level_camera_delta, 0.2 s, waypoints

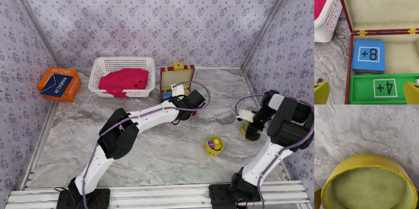R 491 829 431, 0 100 -1, 45 1 89, 92. L 93 728 525, -13 64 76, 99 3 14, 78. Camera 848, 2 82 57, 100 -2 0

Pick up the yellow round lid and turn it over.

R500504501500499500501 L500500500500500500499
